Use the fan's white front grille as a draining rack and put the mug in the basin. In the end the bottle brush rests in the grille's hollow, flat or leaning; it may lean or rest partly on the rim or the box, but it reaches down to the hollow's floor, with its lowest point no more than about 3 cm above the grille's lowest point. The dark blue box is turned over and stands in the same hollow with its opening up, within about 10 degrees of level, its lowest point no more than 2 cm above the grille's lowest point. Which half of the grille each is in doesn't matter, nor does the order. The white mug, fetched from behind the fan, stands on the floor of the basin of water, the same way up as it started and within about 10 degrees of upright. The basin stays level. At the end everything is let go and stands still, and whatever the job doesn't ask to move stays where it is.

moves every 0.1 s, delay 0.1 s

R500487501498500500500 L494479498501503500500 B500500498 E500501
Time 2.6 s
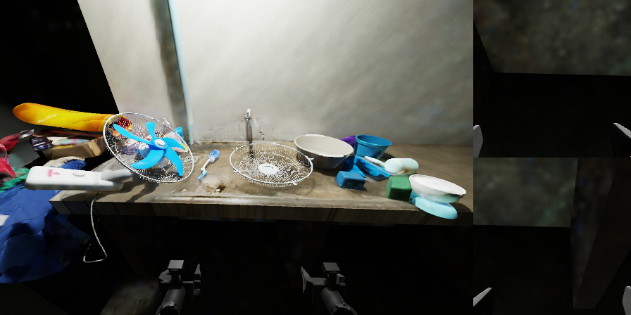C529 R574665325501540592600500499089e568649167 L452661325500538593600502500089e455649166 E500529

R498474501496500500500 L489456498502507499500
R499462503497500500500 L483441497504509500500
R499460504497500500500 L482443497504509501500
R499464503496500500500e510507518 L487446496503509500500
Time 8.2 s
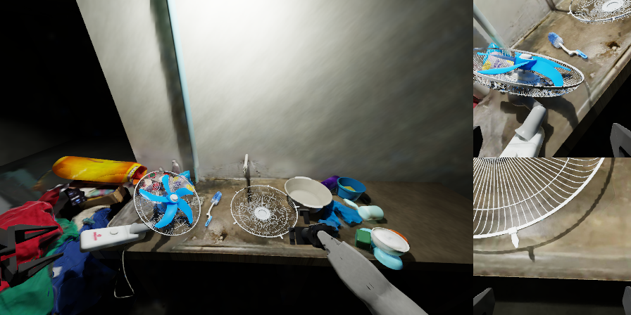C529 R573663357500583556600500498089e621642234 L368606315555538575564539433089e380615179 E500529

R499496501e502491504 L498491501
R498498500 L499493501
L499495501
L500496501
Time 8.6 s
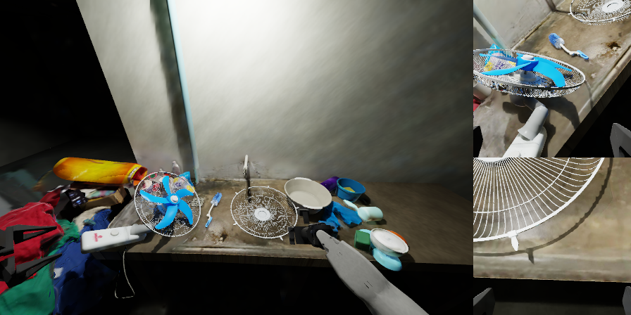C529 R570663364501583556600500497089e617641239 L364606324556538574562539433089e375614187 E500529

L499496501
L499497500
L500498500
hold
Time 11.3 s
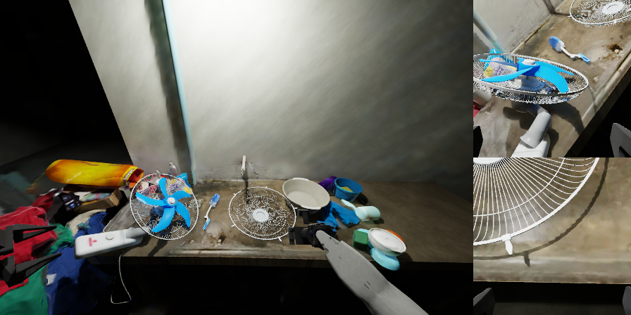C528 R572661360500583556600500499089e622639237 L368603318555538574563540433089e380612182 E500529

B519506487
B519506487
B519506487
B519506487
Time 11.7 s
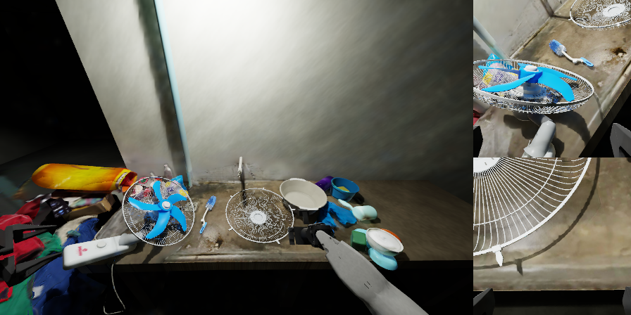C529 R577667357501583556600500498089e626644233 L373609317556538574562540433089e384617181 E500529

B519506487
B519506487
B519506487
B519506487
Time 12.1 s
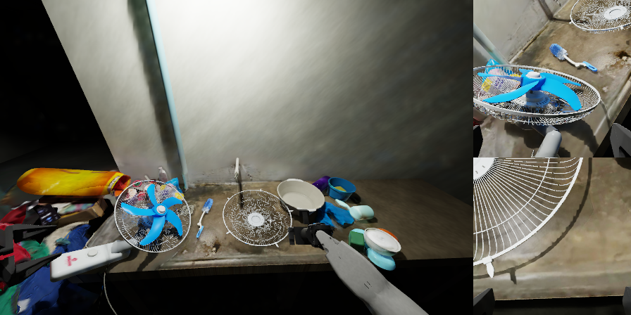C529 R575663363500583556600500499089e624641239 L370606322555538574563540433089e382614185 E500529

B519506487
B519506486
B519506486
B519506487
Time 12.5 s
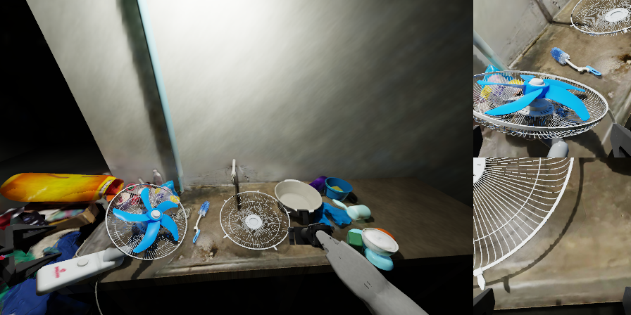C529 R572666359501583556600500498089e621643236 L368608319555538574562540433089e379616183 E500529

B519506487
B519506487
B519506487
B519506487
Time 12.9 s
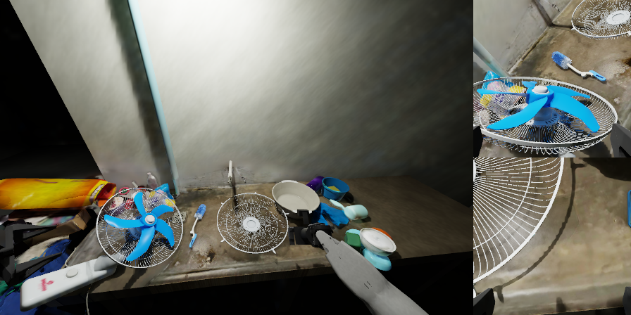C529 R574665360501583556600500497089e622643236 L369607321556538574562540432089e380615185 E500529

B519506487
B519506487
B519507487
B519507486
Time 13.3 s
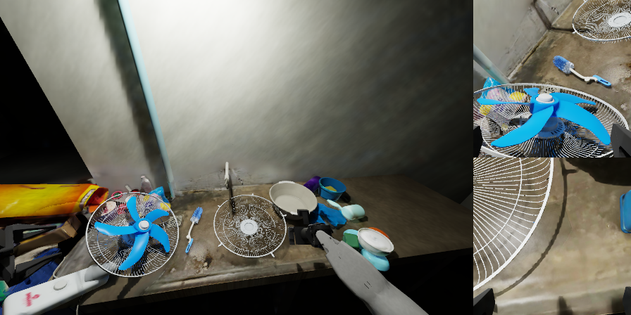C529 R574661361501583556600500498089e623638237 L369603320555538574562540433089e381611184 E500529

B519507486
B519506487
B519506487
B519506487
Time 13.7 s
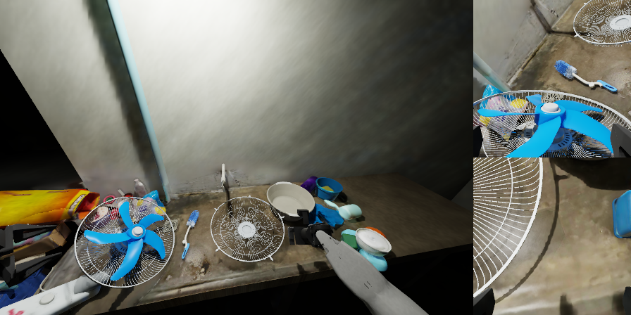C528 R575663361501583556600500497089e622640236 L369605324557538573561540432089e379613187 E500529

B518506486
B518506486
B519506487
B519506487
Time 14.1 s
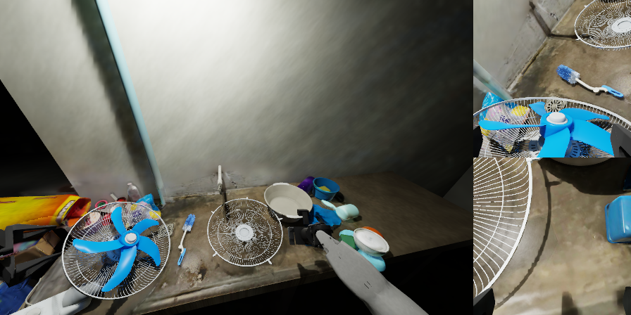C529 R574664359501583556600500498089e623642236 L369606319556538574562540433089e381615183 E500529

B519506487
B519506487
B519506486
B519506486
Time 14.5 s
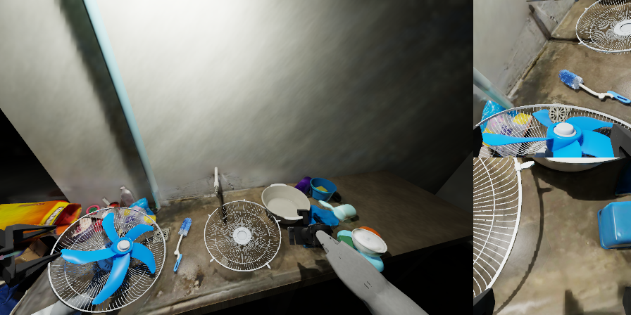C529 R574664359500583556600500498089e623641235 L369606318555538574562540433089e381614182 E500529

B519506487
B519507487
B519507487
B519507487
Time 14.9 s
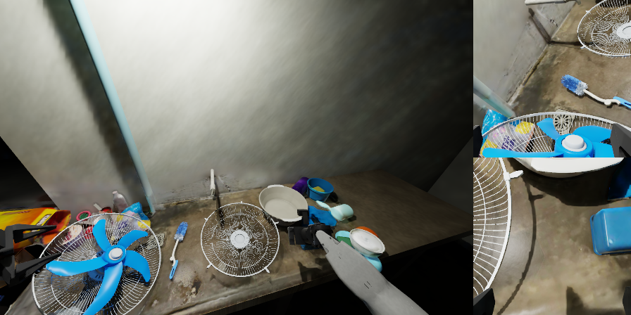C529 R573663361501583556600500498089e621641237 L368606321556538574562540432089e379614185 E500529

B519506487
B518506487
B518506486
B518506487
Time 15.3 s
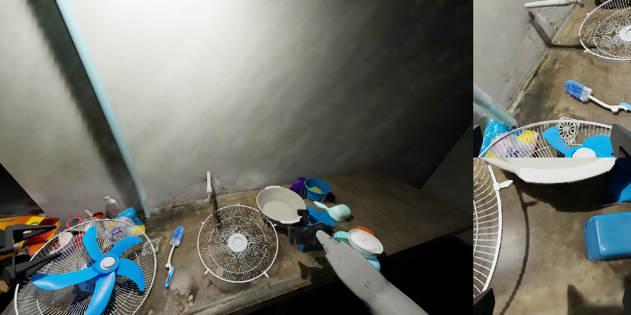C529 R573663360500583556600500499089e622641236 L368605319555538574563540433089e380614183 E500529

B519506487
B519506487
B519506486
B519505486
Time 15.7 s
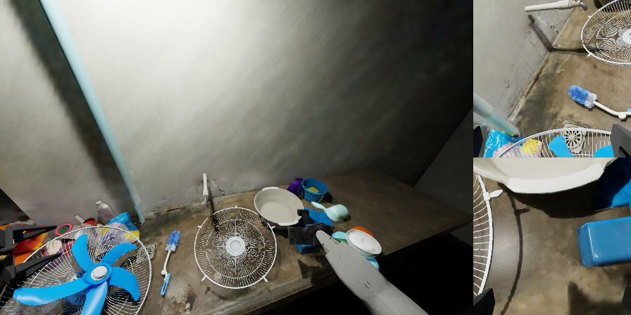C528 R571668360501583556600500498089e619646236 L366610321556538574562540432089e377619185 E500529

B519505486
B519505487
B519505487
B519505487
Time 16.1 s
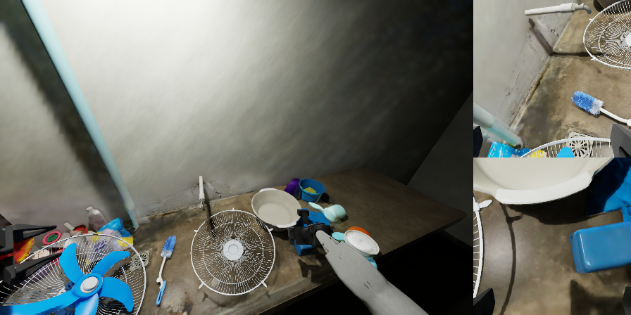C528 R572664361501583556600500497089e619642236 L367606323557538573561540432089e376614187 E500529

B519505486
B520504486
B520504487
B520504487
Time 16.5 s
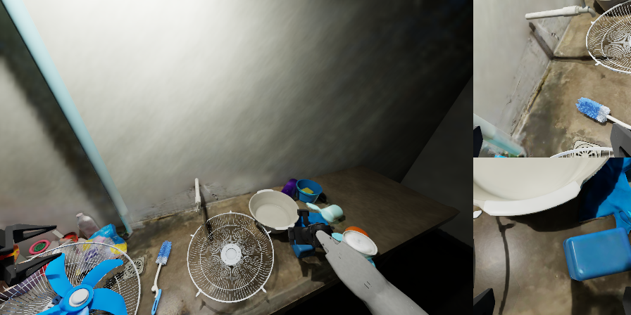C529 R575666359501583556600500497089e623643235 L370608321556538574562540432089e381616184 E500529

B520505487
B519505487
B519505487
B519505486
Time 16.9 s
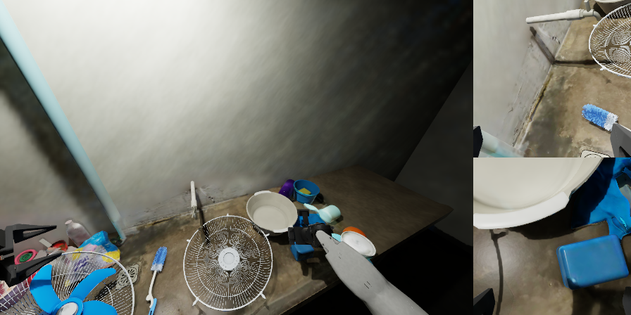C529 R573663361501583556600500498089e622641237 L368605320556538574562540433089e380614184 E500529

B519504487
B519504487
B520504487
B520505486
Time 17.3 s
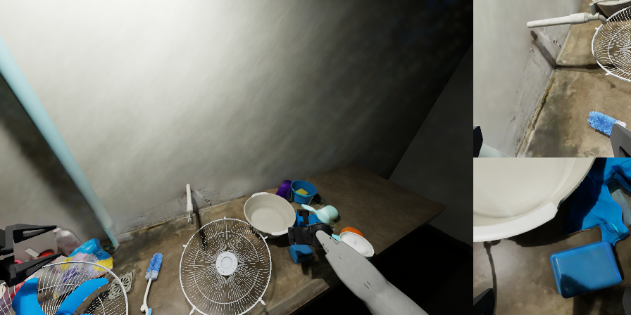C529 R573664360501583556600500498089e621642236 L368606321556538574562540433089e379615184 E500529

B520505486
B519505486
B519505487
B519505487
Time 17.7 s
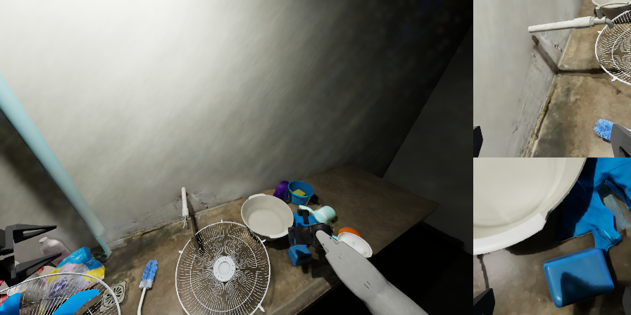C528 R572662361500583556600500499089e621640237 L368604320555538574562540433089e380613184 E500529

B519505487
B520505487
B520504487
B520504487
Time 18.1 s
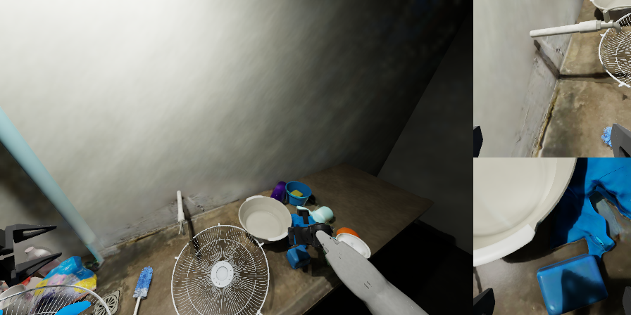C529 R573664361500583556600500499089e622642237 L369607320555538574563540433089e381615183 E500529

B519504486
B519505486
B519505487
B519505487
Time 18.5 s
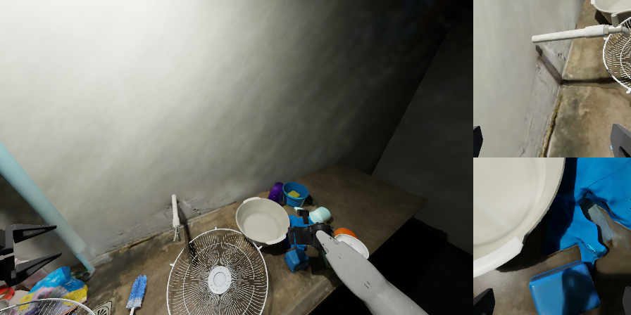C528 R575661355502583556600500496089e621639231 L370604319557538573561540432089e379612183 E500529

B520505487
B520505487
B520505486
B519505486
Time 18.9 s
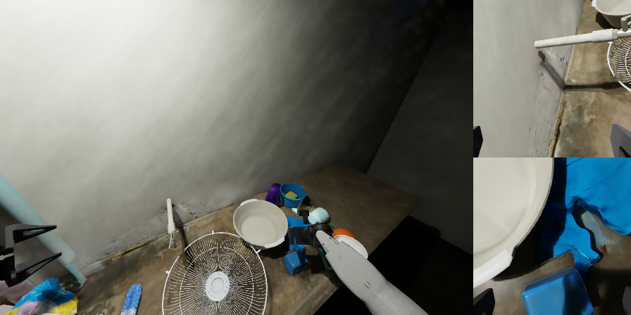C529 R574665358502583556600500497089e620643233 L368608321557538573561540432089e378616185 E500529

B519505487
B519505487
B519505487
B515503491
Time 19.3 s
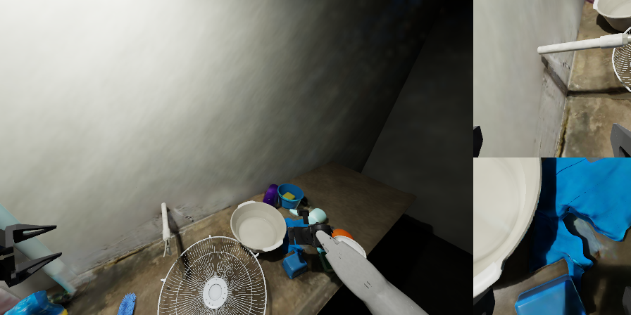C529 R573664360500583556600500500089e624642237 L369606316554538575563540434089e383615179 E500529

B510502495
B506501498
hold
hold
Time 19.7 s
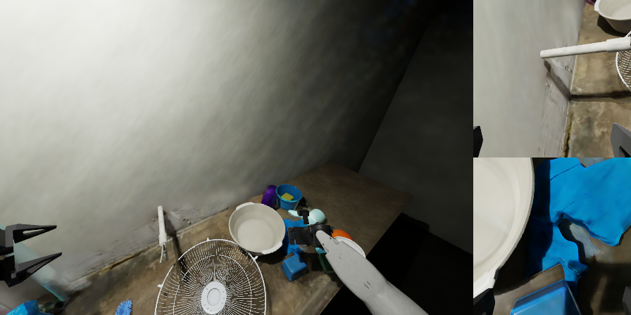C529 R572665359501583556600500498089e621643236 L367608319555538574562540433089e379616183 E502531

hold
hold
E575616
E575616
E542573
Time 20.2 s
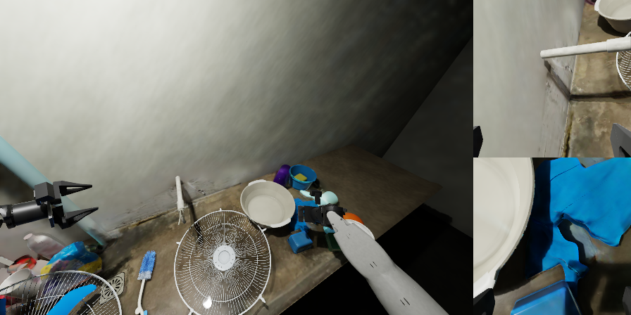C537 R583661354506583555599500488089e619639226 L375603334563538568555540427089e373612197 E508541

E502517
hold
hold
R500499499498492499500 L487505495497499502460
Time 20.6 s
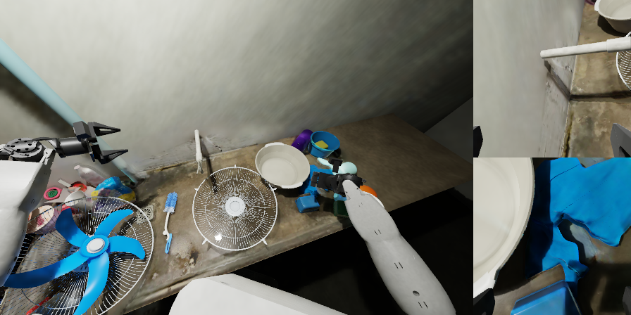C552 R600655342513583554597501475089e621630210 L393597354572538558543540419082e370605218 E515552

R499499497497485498500 L474511490494498504460
R505497497498488497500e550459504 L477508492495497504467
R513494498498488495500e548457505 L478512491494497504488
R512492499498484495500 L476514488493498504500e500498496
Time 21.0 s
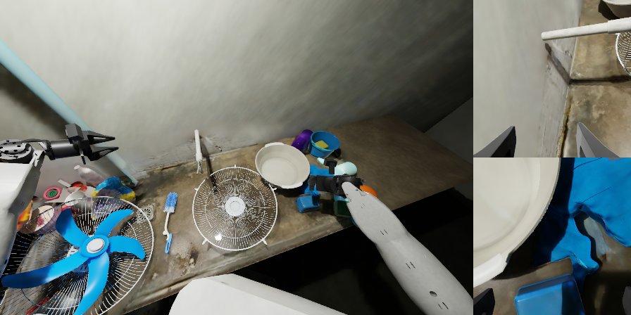C552 R598657340505585552600499492089e631622210 L385600351569544557544538418041e369604217 E515552

R510493500499489496500 L480511491495499503500e503502499
R511494500499490496500e529464507 L477508493496497503500
R503498498498485497500e532458510 L474511489494497504500
R501498497497487498500e528460510 L479509491495498503500
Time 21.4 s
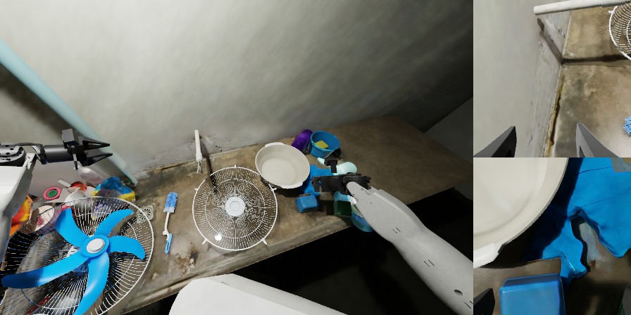C552 R596659337496588548599497514089e644608213 L374605347564553556544534417042e369603216 E515552

R514490502499487495500e526461509 L477511490494498503500e501500499
R513488505500484495500 L474514488493498504500e501500500
R509490504500490496500 L479508493496497503500
R507495500499490497500 L478507492496497502500
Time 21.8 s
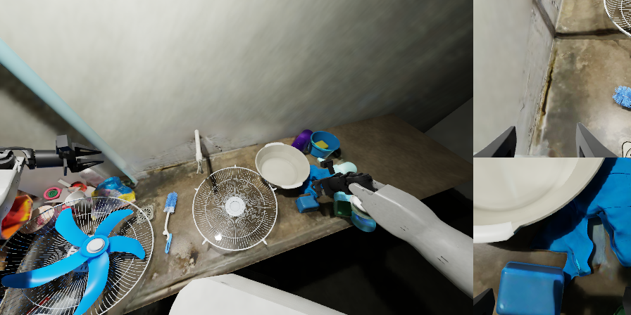C552 R600655339493588547595492529089e651598216 L366610344560560553545530416042e368602215 E515552

R501499497498485497500e515467510 L475512489494498504500
R501499497498489498500e514469510 L478511491494498503500
R509490504500487496500e514467512 L477510491494498503500e498496500
R508488505500483496500 L475511489494498504500e498496502
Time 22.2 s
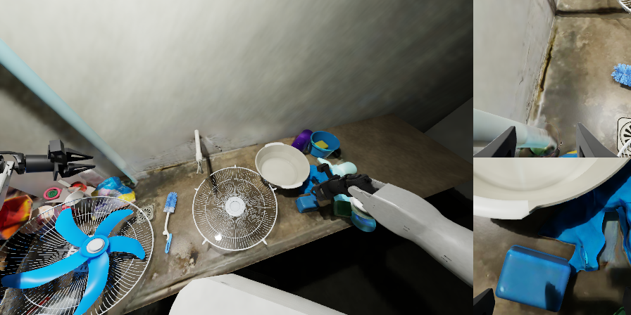C552 R597659335487590541589492546089e654590218 L358615339556566549545525414042e367601214 E515552

R507490505500487497500 L479508493496498504500
R507492503499489497500 L479507492495498503500
R502497499498485497500e507476511 L474510490494498504500
R502498499499489498500e506478510 L478509492495498504500
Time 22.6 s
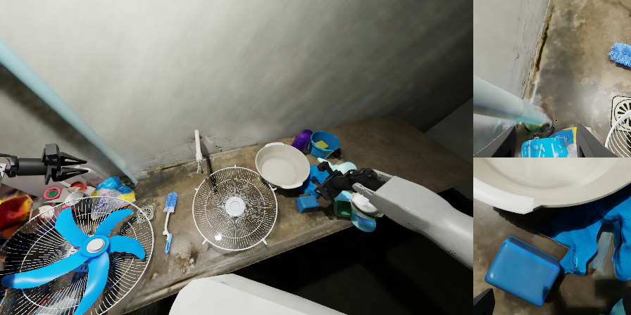C552 R598658334482592535577492563089e657583222 L349619337551572547547522415042e366599214 E515552

R504492504500487498500e505478511 L478510492495498504500
R505490504499483497500 L474512491493498504500e497495505
R505491506500489497500 L479508493495498503500e498497506
R503493504500489497500 L479508494496498503500
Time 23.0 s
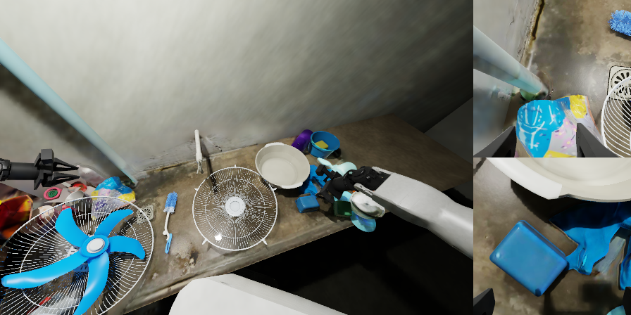C552 R599657334479593529564490576089e658577225 L339625332545579542549517415042e365597215 E515552

R500499498498485498500 L475510494495499504500
R499500497498489499500 L478509494495499503500
R501495503500489498500 L479509495495499503500
R500496501499484497500 L475513493493499504500
